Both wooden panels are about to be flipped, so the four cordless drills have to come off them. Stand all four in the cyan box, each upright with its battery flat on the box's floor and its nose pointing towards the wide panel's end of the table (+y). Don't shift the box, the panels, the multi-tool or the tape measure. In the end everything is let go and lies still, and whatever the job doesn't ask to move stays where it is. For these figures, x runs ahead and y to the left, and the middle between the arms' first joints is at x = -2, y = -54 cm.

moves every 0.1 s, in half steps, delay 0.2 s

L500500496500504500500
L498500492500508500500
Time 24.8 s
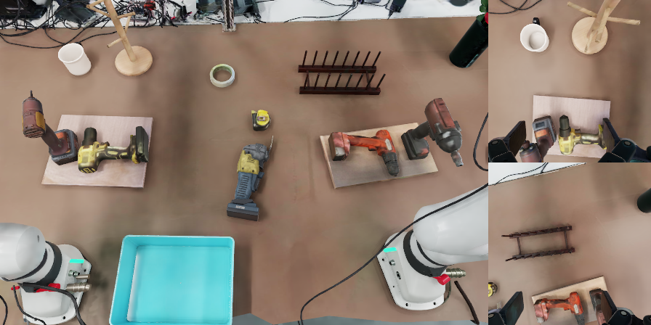C566 R631650443496600508599505485088e627607321 L369664439502600503600498504088e363609318

L498500480497518501500
L496500472496526500500
L494500464495532501500
L493500461495536501500
L495500457495538501500
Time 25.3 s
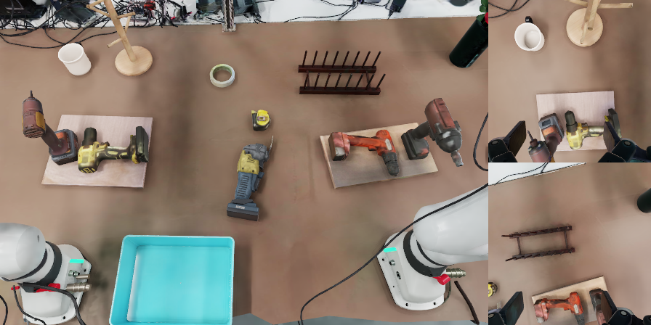C566 R631650443496600508599505485088e627607321 L368664435502600501599498488088e362608315

L494500459495538501500
L492502460496538502500
L492502460495538504500
L493502458495538504500
L494502459495538504500
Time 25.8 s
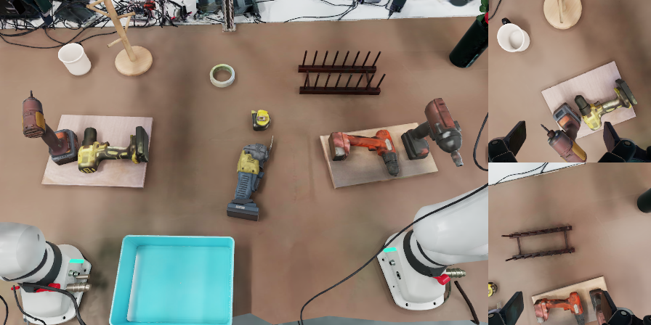C566 R631650443496600508599505485088e627607321 L367664425500600496589498454088e362606309

L492504460495536504500
L492504460497536505500
L492506460497538505500
L492506460498538503500
L492506460498538503500
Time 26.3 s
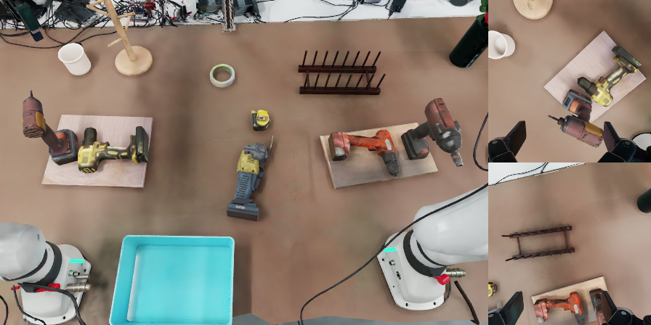C566 R631650443496600508599505485088e627607321 L365665415494600492567498426088e363603301

L491506462499538506500
L492508463499538506500
L492510463499538506500
L490510463499538506500
L490510463501538505500
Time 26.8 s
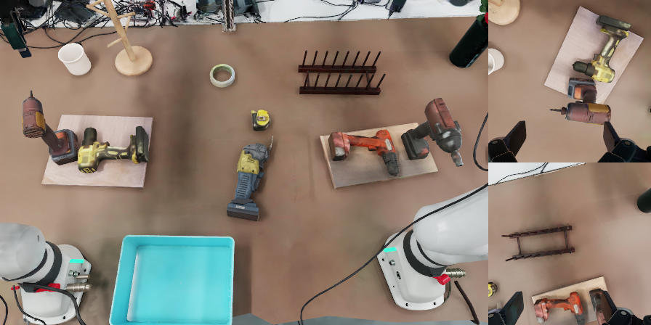C566 R631650443496600508599505485088e627607321 L363666405487599493537498407088e363602290

L491510464501538505500
L488512462501538505500
L489514465501536505500
L489514465501536505500
L489516465501538505500
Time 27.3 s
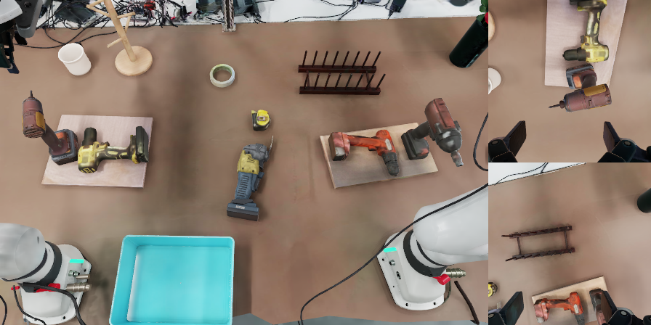C566 R631650443496600508599505485088e627607321 L361668396481598498502499400088e362601277

L489516465503538507500
L487520467504538505500
L487520467504538505500
L487522471504538505500
L487522471504538505500
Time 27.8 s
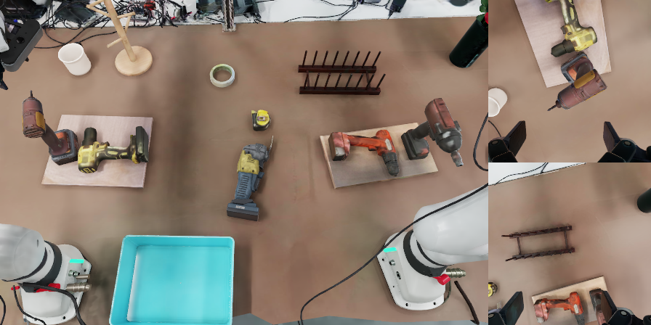C566 R631650443496600508599505485088e627607321 L358672387477597507467499405088e360604262

L487526471504538505500
L486526473504538505500
L487528476504538505500
L487530478505538503500
L485532482505538503500
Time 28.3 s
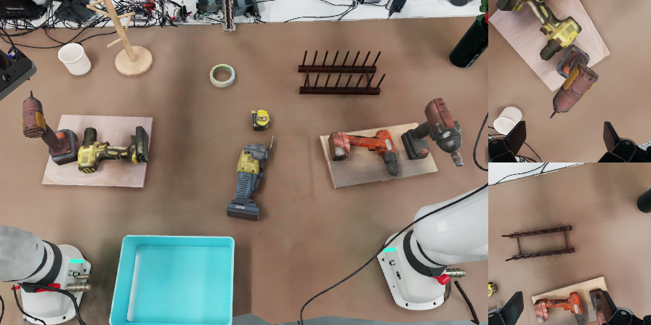C566 R631650443496600508599505485088e627607321 L355678380477596518436499423088e355609248

L485532482506538501500
L487530487506536501500
L489526491504530500500
L492522493503522502500
L497512498502512501500
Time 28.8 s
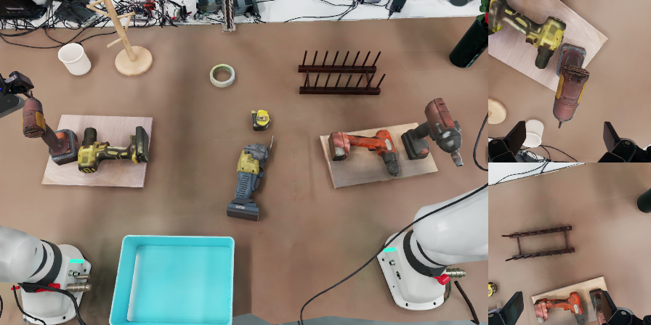C566 R631650443496600508599505485088e627607321 L351686375483594529414500448088e348616237

L498510499502510501500
L496510500502514501500
L495514497504516500500
L496514495504514500500
L496512495503512499500
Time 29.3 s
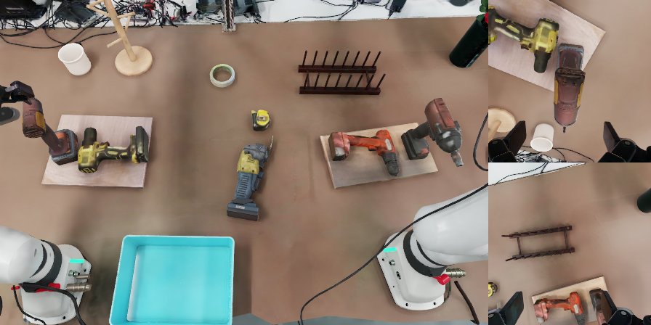C566 R631650443496600508599505485088e627607321 L350689375486593533408500460088e344619234

L498510499500510500500
L499504502500506500500e477508500
Le481506500
hold
hold
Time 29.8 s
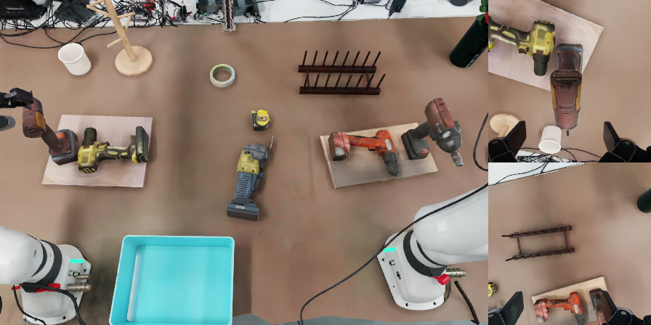C566 R631650443496600508599505485088e627607321 L349692374488593535405500468088e342622232

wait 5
L498510503
L497518505
L492542516
L490558524
L489570530e498466550
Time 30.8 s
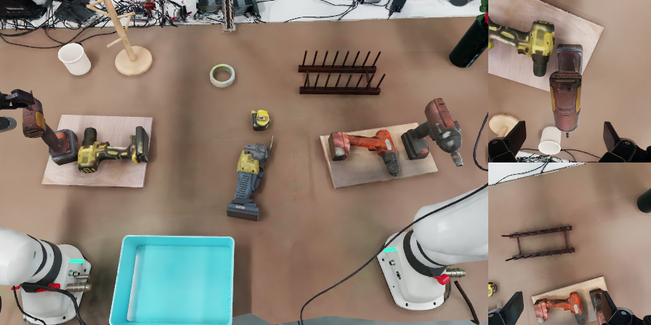C566 R631650443496600508599505485088e627607321 L349694374488593535405500468088e340621233

L491568530e496464556
L496544521
L498540520
L492544521
L492552521
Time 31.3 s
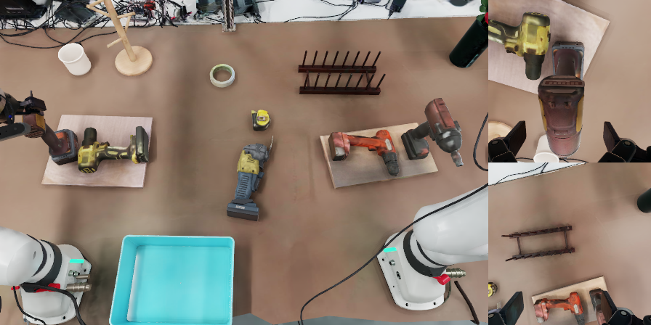C566 R631650443496600508599505485088e627607321 L347709380488593535405500468088e341613244

L496542519
L497520512
L496512507
L497506505
L498502503
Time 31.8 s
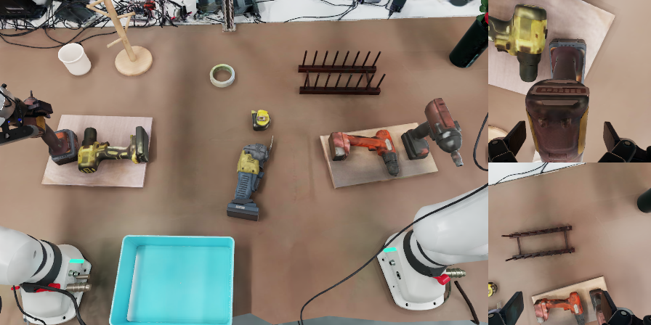C566 R631650443496600508599505485088e627607321 L345718384488593535405500468088e344608254

L499500502503500499460
L499502502502500501460
L500502500500500500460
L500502500500498500460e490502501
L502500501500500500460
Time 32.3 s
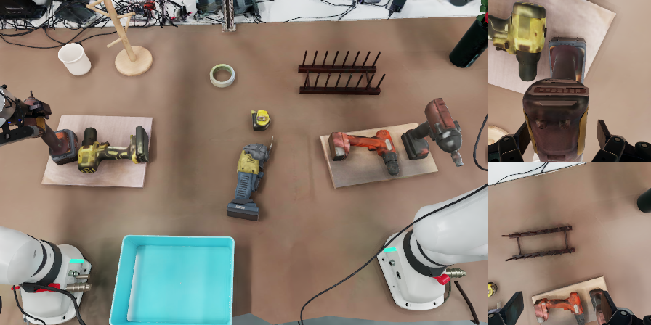C566 R631650443496600508599505485088e627607321 L345718384488593535405500468071e344608255

L500502500500500500460
L496500500500500500460
L496500500500500500460
L497500498500500500460
L498500499
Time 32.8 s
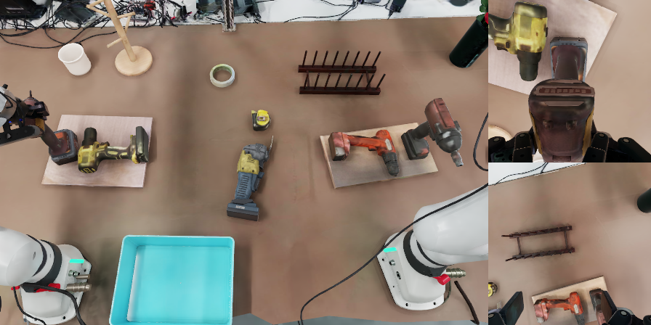C566 R631650443496600508599505485088e627607321 L345718384488593536405500468053e343608255

hold
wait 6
L498494499
L498490499
L499468502
L504446505
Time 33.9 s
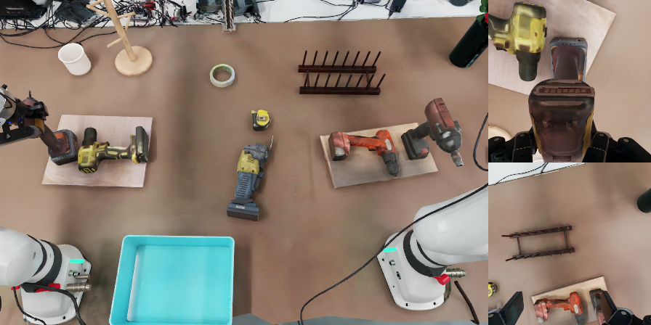C566 R631650443496600508599505485088e627607321 L345718384488593535405500468053e342609254

L509408512
L513386517507500497490
L511390513
L510402511
L512428512
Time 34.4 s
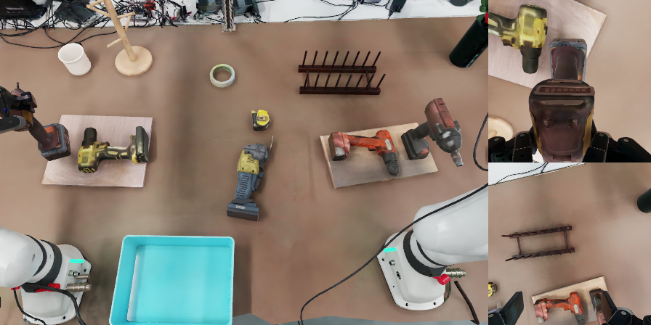C566 R631650443496600508599505485088e627607321 L344704383487593534406499467053e339613246

L513444513
L513466513e487506499
L513476510e488504500
L512478512
L509478512
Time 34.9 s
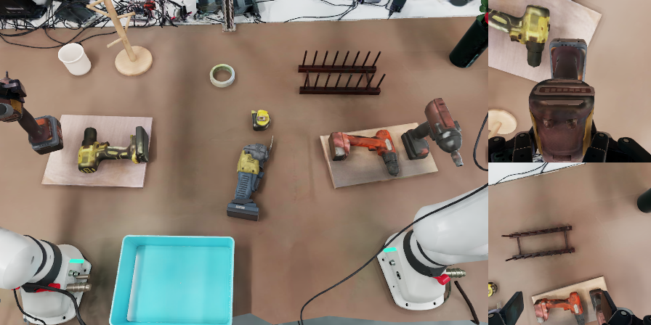C566 R631650443496600508599505485088e627607321 L344694382487593533406499467053e337616242

L509478512
L509478512
L508484510
L505494503
L503498502
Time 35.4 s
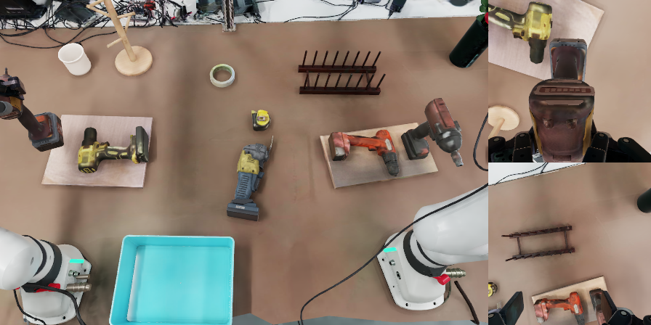C566 R631650443496600508599505485088e627607321 L344691384488593535405500467053e336616242

L502496501
L501496503
hold
hold
hold
hold
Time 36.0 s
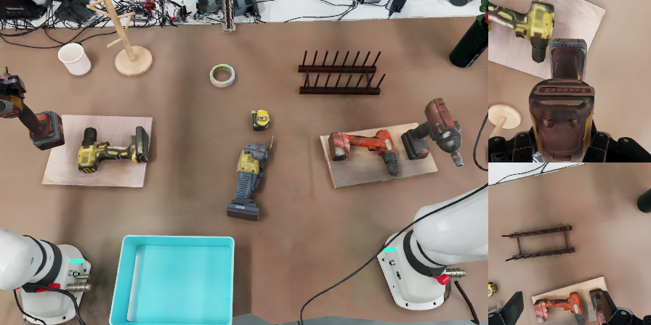C566 R631650443496600508599505485088e627607321 L345691384488593536405501467053e336616243

R505508496498498499500 L509496505
R511518493 L518492513500496500490
R521536480494494499500 L540480522499490502490
R529546468493490500500 L558474528499484502490
R522536471493494500500 L549478520499488502490
R517536468496494500500 L547480507500488500490
R516540458494490499500 L544482496498484499490
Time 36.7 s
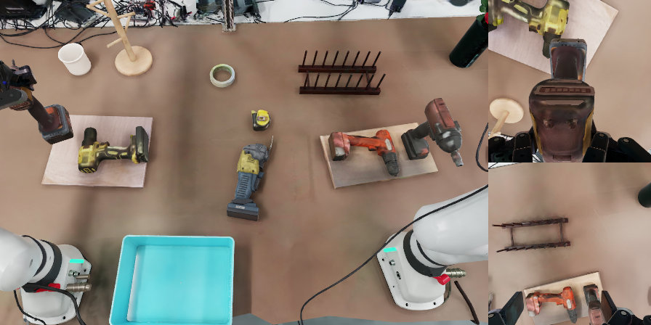C566 R635657439496600502599504490088e628606319 L354687388486593535408501461053e339612248

R522550448492490498500 L563476496497484501490
R522546448492492498500 L567480487499484502490
R517542449492490498500 L557486471499484502490
R516544447492490498500 L551488458499484502490
R513526468496494500500 L528490473499490502490
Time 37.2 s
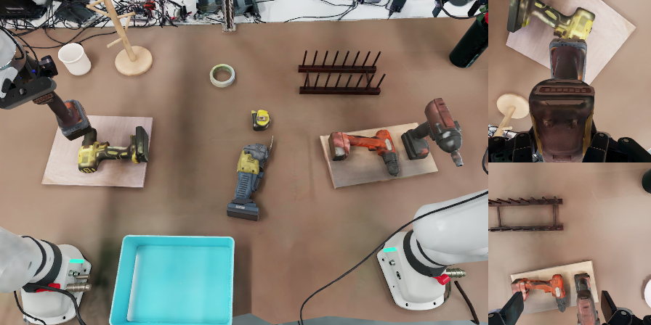C566 R639668427497600495600503497088e628604312 L370682387482593533414501449053e342609252

R511526467496494500500 L527492472499490502490
R512530458494492499500 L527496460499486502490
R515544441492492498500 L544496443499484502490
R510526464497494498500 L532496459500490500490
R509524466497494498500 L520498463499490502490
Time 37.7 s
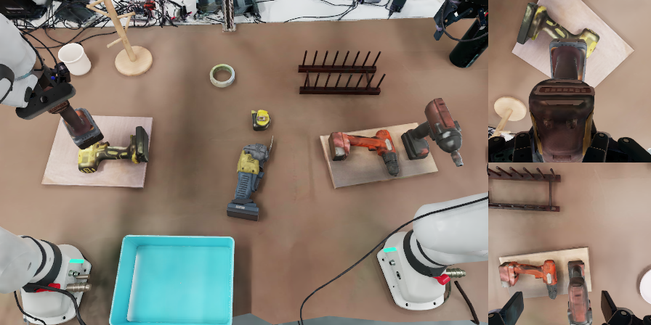C566 R642677416499599488600502504088e628602306 L380680378478593530420501440053e344610249

R513530456495492497500 L517500457499484502490
R514542438492492498500 L534498436499482502490
R509526461 L525498455500490500490
R509524466498498499500 L513498459499490502490
R512530458498496499500 L514502454499486502490
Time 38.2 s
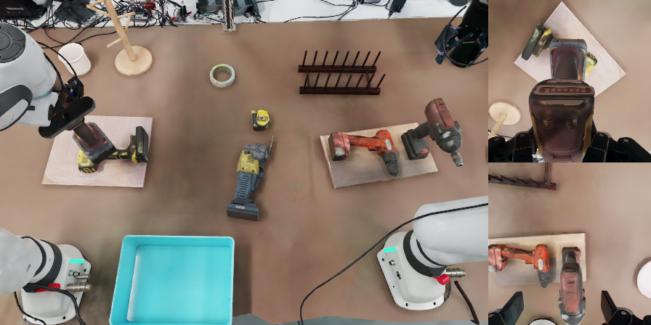C566 R645685405501599483600501510088e628601299 L390680365476593528427501432053e343613244

R513542440497496498500 L529502433498484503490
R509526461 L520500451499488502490
R507520469 L510498460501488503490
R508522467 L511500455501486503490
R511530455 L523502432499484502490
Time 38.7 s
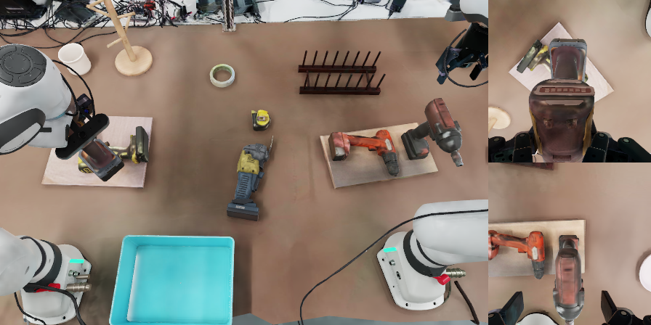C566 R647692395502598481599500512088e627601292 L397681353473593525434501424053e342615240

R506520471 L516500451499488502490
R505510484 L509500461499488502490
R503508490 L509500454501486503490e492504498
R505510484 L521502431499484502490e490508494
R503506488 L514500450499488502490
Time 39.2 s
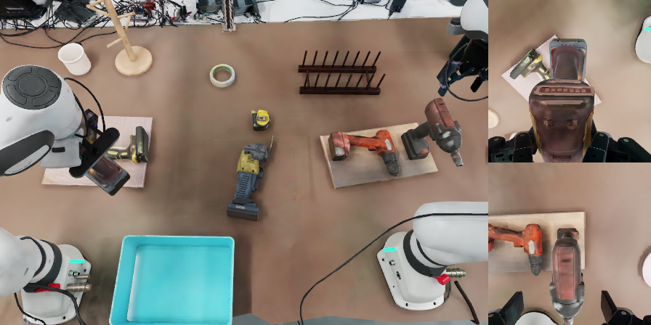C566 R649697388502598481599500512088e627601286 L403681341470593522443501418053e341617237

R501502494 L508500460499488502490
L507502458501484503490
L519502434499484502490
L511498451499490502490
L506498459499488502490
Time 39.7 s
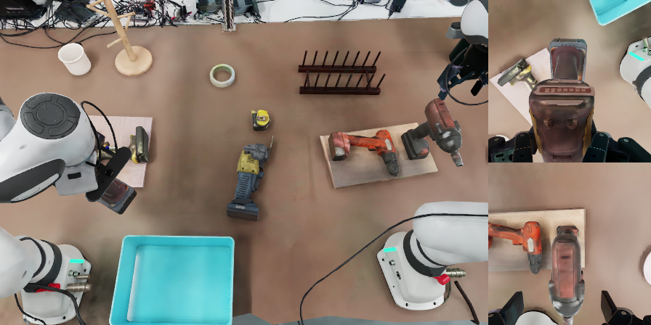C566 R649698386502598481599500512088e627601285 L409683326468593518453501412053e340619236

L508502456501484503490
L517504433498482503490
L510500452498488503490
L505498461499488502490
L506500455501484503490
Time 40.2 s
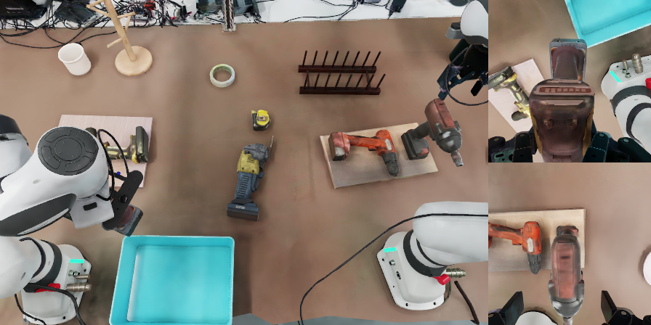C566 R649698386502598481599500512088e627601285 L415684311466593514462501407053e340621233

L515504432499482502490
L508498451499488502490
L504498463499488502490e498498503
L506500455501484503490e500496507
L515504432498482503490
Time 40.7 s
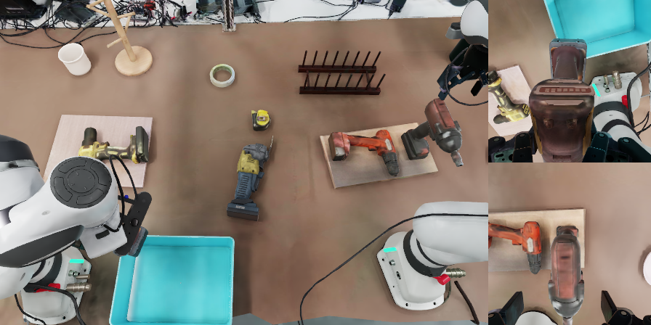C566 R649698386502598481599500512088e627601285 L419685298465593511472501404053e340622232

L510500452499488502490
L506498464499488502490
L507500458499484502490
L513502436498482503490
L508498456498486503490
